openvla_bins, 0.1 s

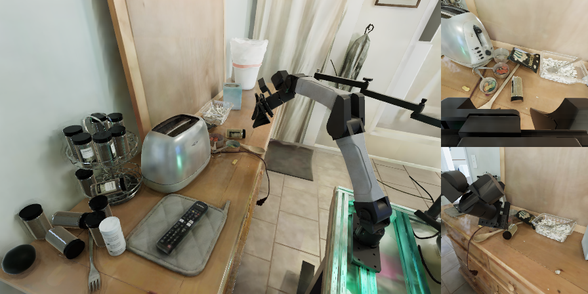R 152 -111 965, -82 43 36, 5 -59 81, 68. Camera 511, 4 -84 -54

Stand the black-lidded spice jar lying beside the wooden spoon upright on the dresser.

126 129 129 128 128 128 233
